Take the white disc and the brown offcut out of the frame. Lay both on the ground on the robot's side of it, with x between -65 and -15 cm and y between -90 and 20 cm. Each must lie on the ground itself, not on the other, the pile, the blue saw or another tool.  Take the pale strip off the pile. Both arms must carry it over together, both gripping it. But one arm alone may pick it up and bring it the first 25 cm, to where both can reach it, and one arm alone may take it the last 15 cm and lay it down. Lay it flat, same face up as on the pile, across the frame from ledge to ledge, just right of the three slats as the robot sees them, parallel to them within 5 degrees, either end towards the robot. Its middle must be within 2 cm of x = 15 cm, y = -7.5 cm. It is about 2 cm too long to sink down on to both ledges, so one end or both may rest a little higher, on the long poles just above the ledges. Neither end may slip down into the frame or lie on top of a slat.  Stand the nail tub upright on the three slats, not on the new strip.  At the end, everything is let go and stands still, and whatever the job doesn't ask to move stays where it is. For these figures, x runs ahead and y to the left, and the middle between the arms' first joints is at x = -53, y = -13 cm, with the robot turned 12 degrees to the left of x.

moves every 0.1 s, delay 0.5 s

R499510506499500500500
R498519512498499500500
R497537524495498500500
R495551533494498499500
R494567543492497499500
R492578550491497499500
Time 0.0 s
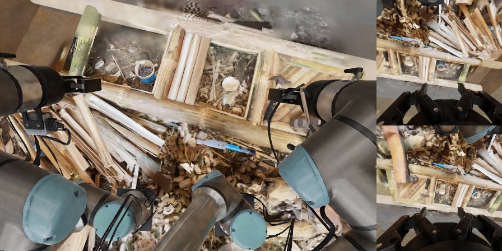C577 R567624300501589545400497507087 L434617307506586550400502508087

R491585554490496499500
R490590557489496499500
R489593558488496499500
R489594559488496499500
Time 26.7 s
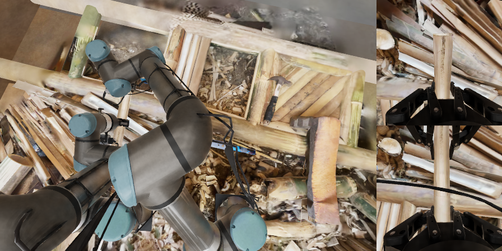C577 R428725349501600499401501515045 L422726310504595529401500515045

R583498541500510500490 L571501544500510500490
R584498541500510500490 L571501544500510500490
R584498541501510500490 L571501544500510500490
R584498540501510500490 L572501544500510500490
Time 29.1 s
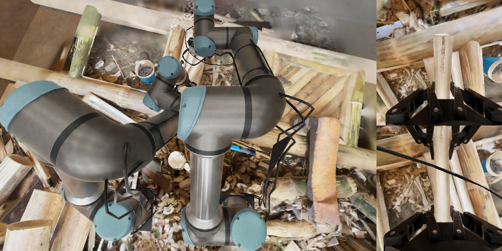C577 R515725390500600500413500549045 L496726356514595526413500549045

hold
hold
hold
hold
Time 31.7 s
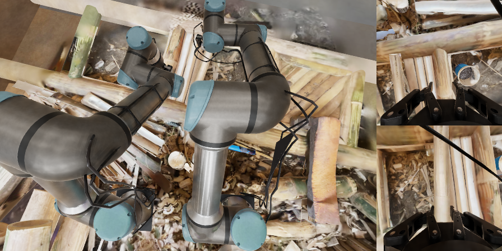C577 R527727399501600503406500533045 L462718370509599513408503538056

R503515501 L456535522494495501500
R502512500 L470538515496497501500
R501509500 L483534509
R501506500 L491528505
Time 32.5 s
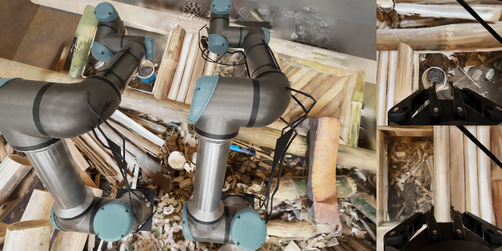C577 R532733402501600504404500527045 L430729386504600499404505526040

R501504499500500500516
R501504499
R501503499
R501503499
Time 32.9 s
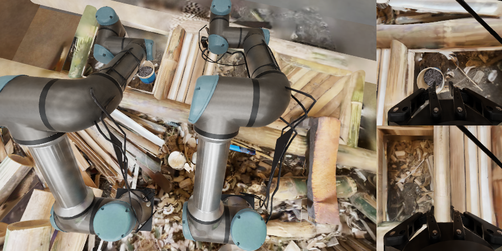C577 R532734402501600504404500527053 L429733387504600498404505526040

R501503499
R501503499
R501503499
R501502499
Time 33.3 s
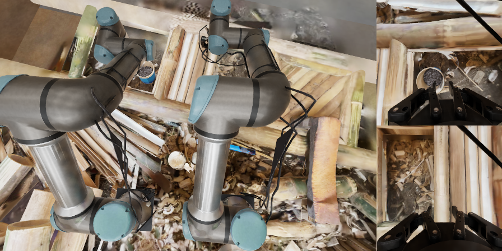C577 R532734402501600505404500527061 L429733387504600498404505526040

R501502499
R501502500
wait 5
R500493500 L499505501
R501486499 L499509501
R505474496 L499516502
R509463494 L499522502
R521455487500500500506 L499526502
R533453479500500500506 L499529502
R549455468500500500513 L499529501
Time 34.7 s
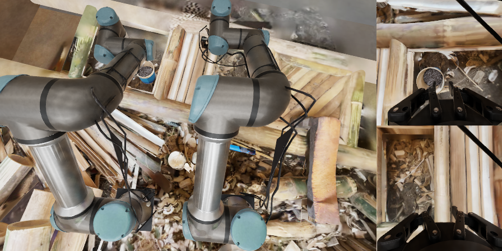C577 R532735401501600504404500527061 L429734387504600498404505526040

R562458459500500500513 L499529501
R572461452500500500516 L499525500
R577464449500500500515 L499521499
R573469451501500500515 L499516499
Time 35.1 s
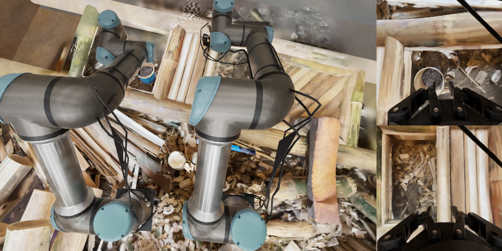C577 R535726399501600504404500527061 L429739388504600498404505526040

R568472455501500500513 L499511499
R553479464501500500508 L499507499500500500460
R540483473500500500505 L499505499500500500460
R525489482 L499503499500500500460
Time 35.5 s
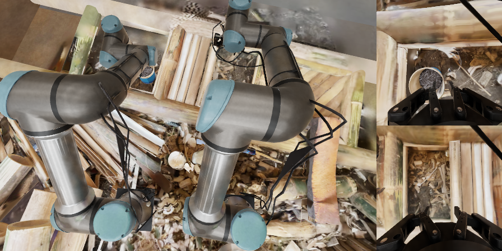C577 R551717390501600503404500527074 L428745388504600498404505526040

R515492489 L499502499
R508495494 L499502499500500500469
R504496497 L499501498500500500484
R501497498 L500501498500500500493
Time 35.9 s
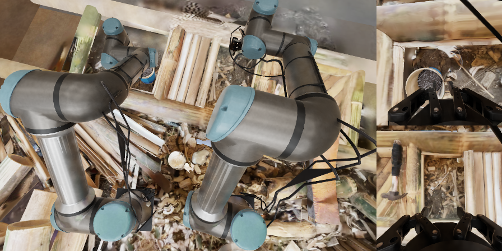C577 R566711380501600504404500527087 L428748388504600499404505526040

R500497499 L500501498500500500493
R500498499 L500501499500500500493
R500498499
R500498499
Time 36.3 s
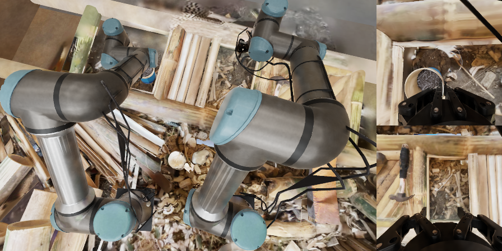C577 R570710377501600503404500527087 L428748388504600499404505526007

R499498499
R499498499
R499498500
R499498500
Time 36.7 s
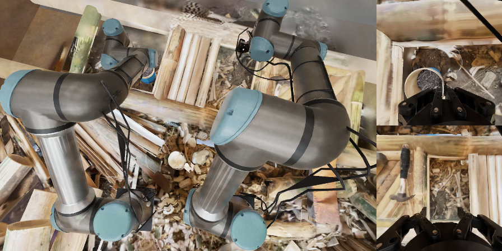C577 R570710377501600503404500527087 L428748388504600499404505526007

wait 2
L500494498
L500488498
L500475498
L500462499
L500445501
L500433501
L500426502
L500423501
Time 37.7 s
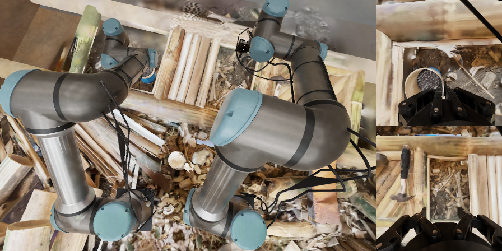C577 R570709377501600503404500527087 L428747388505600498404505526007

L500432501
L500442501
L500457501
L500470501
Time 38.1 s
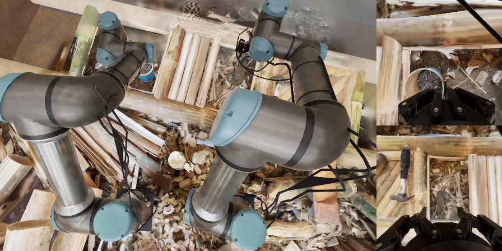C577 R570709377501600503404500527087 L428733388504600498404505526007

L500480501
L500487501
L500492501
L500494501
